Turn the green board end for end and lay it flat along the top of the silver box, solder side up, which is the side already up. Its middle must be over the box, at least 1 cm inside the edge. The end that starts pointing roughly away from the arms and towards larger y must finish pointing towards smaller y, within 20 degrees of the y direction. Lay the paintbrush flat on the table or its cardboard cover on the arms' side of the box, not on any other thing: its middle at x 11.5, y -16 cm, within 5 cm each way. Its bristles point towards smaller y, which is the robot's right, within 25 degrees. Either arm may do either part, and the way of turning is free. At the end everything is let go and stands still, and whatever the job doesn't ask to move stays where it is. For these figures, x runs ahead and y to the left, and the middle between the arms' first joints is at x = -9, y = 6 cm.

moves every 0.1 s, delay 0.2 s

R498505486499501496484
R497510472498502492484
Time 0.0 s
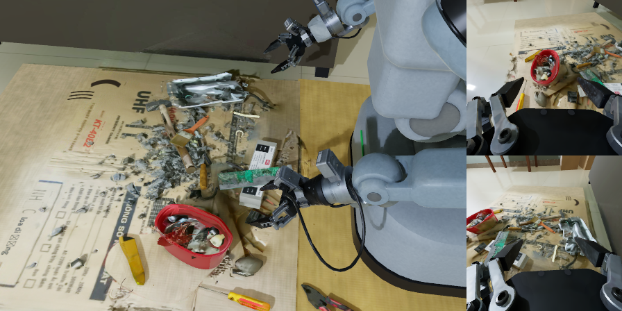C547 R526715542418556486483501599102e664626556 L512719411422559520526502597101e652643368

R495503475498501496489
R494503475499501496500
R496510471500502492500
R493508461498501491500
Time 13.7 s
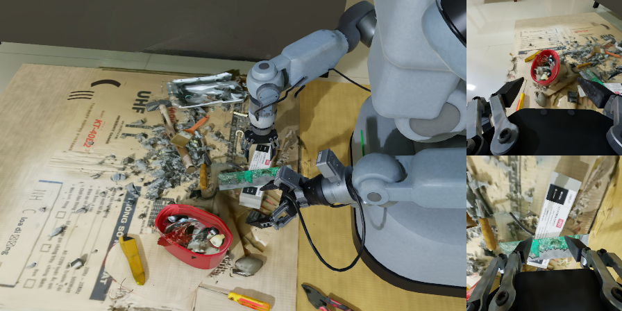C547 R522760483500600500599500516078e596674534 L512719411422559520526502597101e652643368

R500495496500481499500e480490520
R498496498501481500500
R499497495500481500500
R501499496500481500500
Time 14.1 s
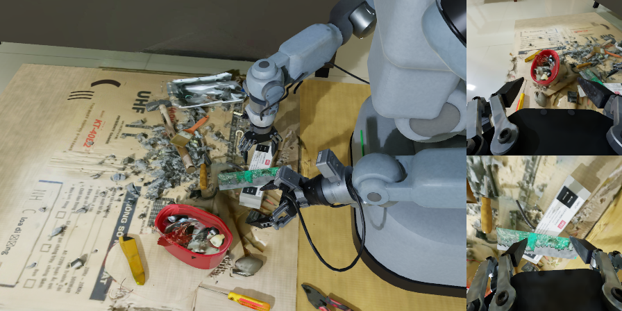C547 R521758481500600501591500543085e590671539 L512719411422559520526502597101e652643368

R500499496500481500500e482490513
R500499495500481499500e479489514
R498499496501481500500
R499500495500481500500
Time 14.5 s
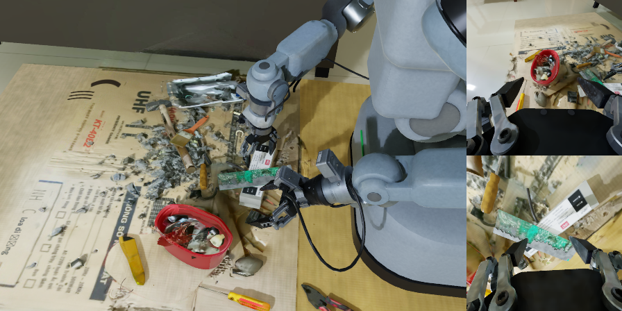C547 R521757479500600500575500566085e584669543 L512719411422559520526502597101e652643368

R500501496500481500500
R499501497500481500500e481490509
R500501496500481500500e479488509
R499501498501481500500
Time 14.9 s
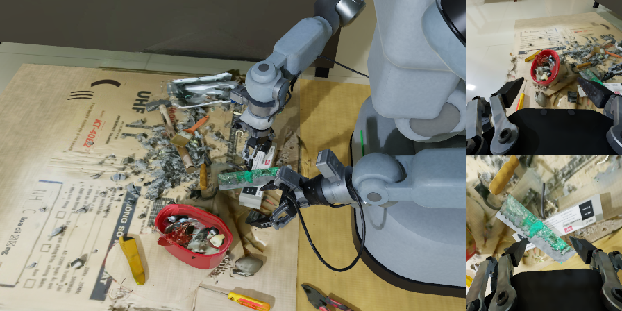C547 R521757476500600499554501584085e578666545 L512719411422559520526502597101e652643368

R500502496501481499500
R500502495500481499500
R499501494500481500500
R499500495500482500500e479487504
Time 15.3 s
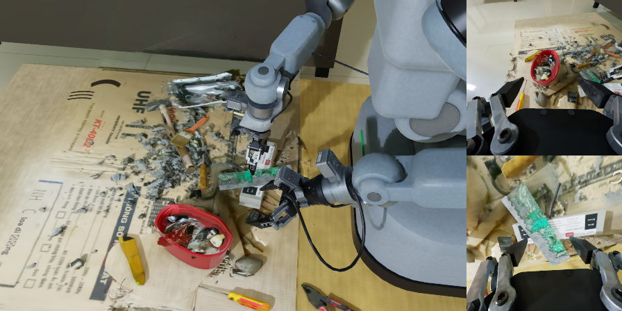C547 R520757475500600500528500596085e571662548 L512719411422559520526502597101e652643368

R500500495500482500500e475485505
R498501499501481500500
R499502498501481500500
R499501496501481500500e476484501
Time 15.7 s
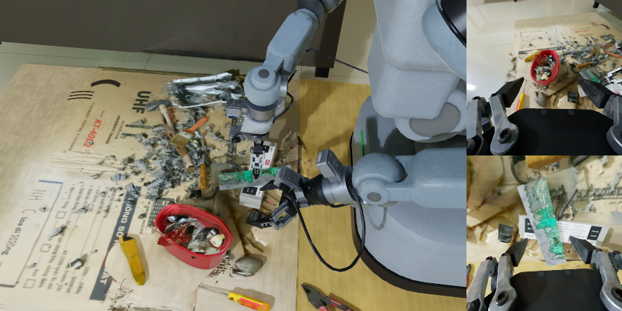C547 R520757472500600500501500600085e563658549 L512719411422559520526502597101e652643368

R500500497500489500500e480487501
R499500502501496500500
R502502502
R502501501
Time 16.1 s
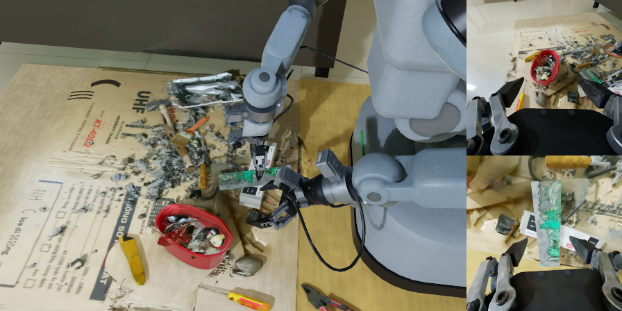C547 R519757471499600500485500599085e558654549 L512719411422559520526502597101e652643368

hold
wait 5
R501508500
R501515500
R502519501e491496497
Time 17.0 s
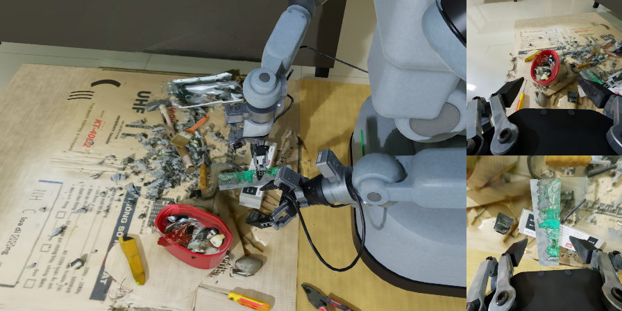C547 R519758471500600500484500599085e557654549 L512719411422559520526502597101e652643368

R503519501e488493497
R500514503
R500511503
R500509501
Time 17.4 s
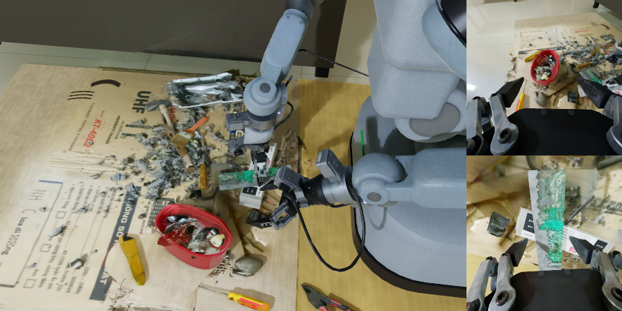C547 R520765471500600500484500599085e554653547 L512719411422559520526502597101e652643368

R501507500e489493498
R501504500500501500460e489492499
R498501502500500501460
R499500500500500500460
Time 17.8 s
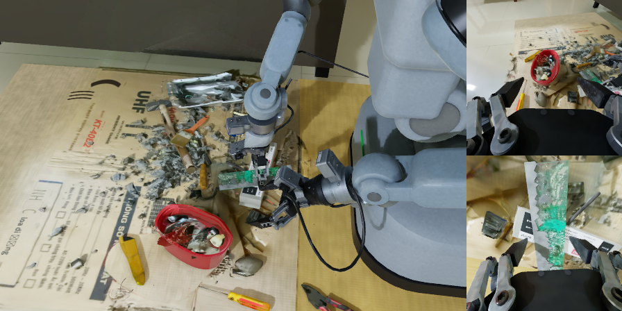C547 R520768472500600501485499599075e553652546 L512719411422559520526502597101e652643368

R500501500500500500460
R500501500500500500460
R500500501500500500460
R500496501
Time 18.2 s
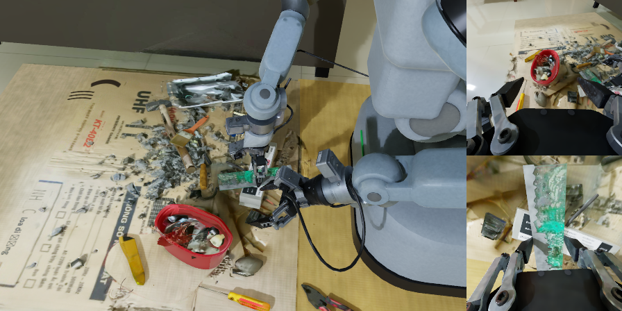C547 R520768472500600500485500599062e552651546 L512719411422559520526502597101e652643368

R500491500
R499485500
R498481499e491487506
R498487499e491489504
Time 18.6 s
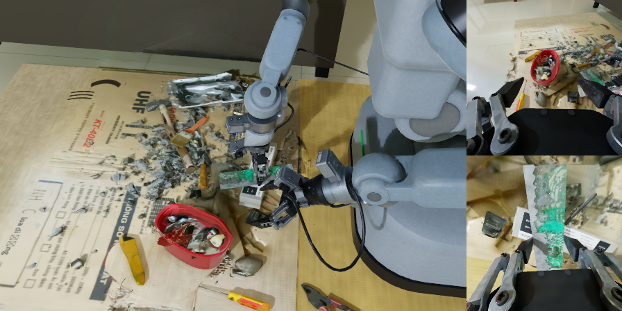C547 R521765472500600501484499599062e551650547 L512719411422559520526502597101e652643368

R497495501
hold
hold
hold
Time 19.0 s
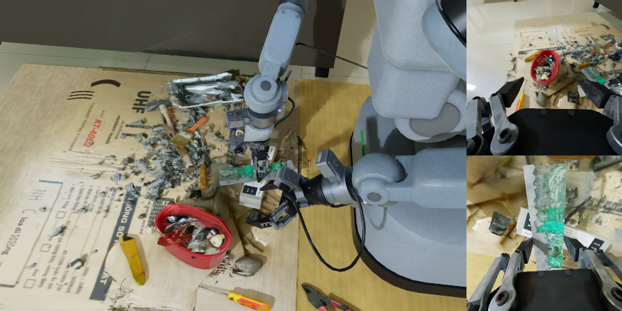C547 R520762471500600500484500599062e550648548 L512719411422559520526502597101e652643368

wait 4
R500499501500508500490
R501499503500516500490
R502500503500519500490
R503501503500519500490
R503500503499518500490
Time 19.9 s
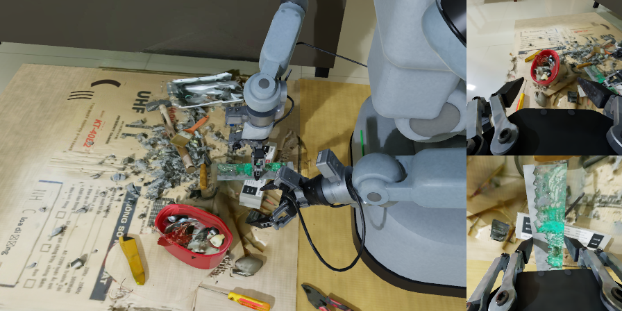C547 R520761473500600501503499600062e552649549 L512719411422559520526502597101e652643368

R504500503499518499490
R503501504500519499490
R502501503500519500490
R503501503500519500490
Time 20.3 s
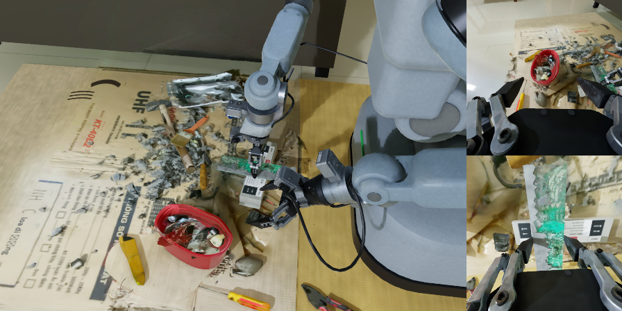C547 R520761475500600501531500595062e556652551 L512719411422559520526502597101e652643368

R504500503500518500490
R503500503499518500490
R503500503499519499490
R503500504500519499490
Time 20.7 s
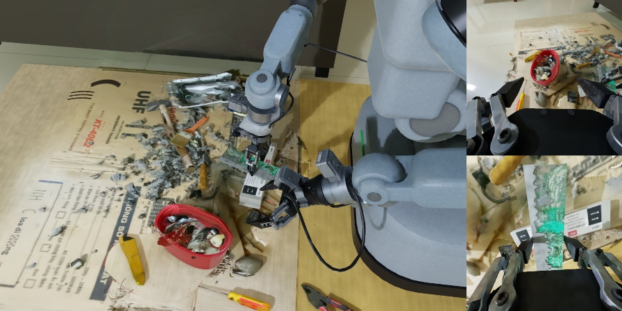C547 R520761476499600501555500583062e560654551 L512719411422559520526502597101e652643368

R503500503500519500490
R503501503500519500490
R504501503499518499490
R503500503499518500490
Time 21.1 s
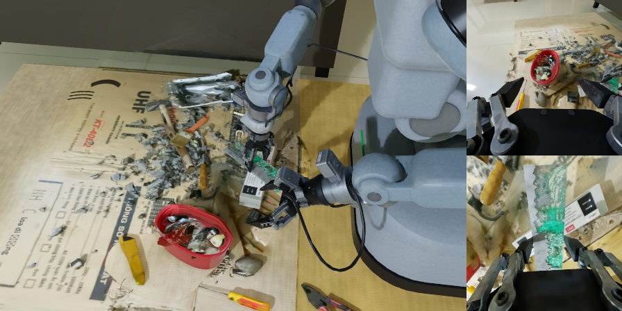C547 R521761478499600501577500564062e564656552 L512719411422559520526502597101e652643368

R502501504500519500490
R503501502500519500490
R502501502500519500490
R503502501499518500490
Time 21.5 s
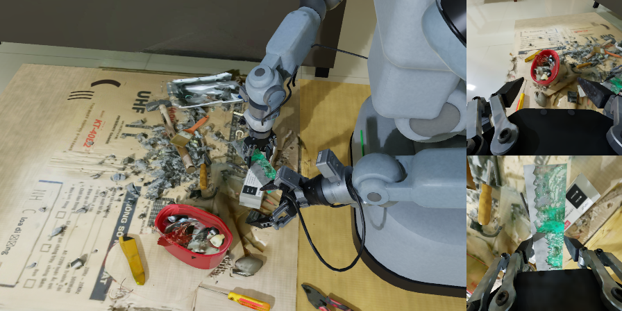C547 R521761481500600501591500540062e569659552 L512719411422559520526502597101e652643368

R502502501499518500490
R503503501499519500490e522514491
R502503501499519500490e525516488
R505504500499519499490
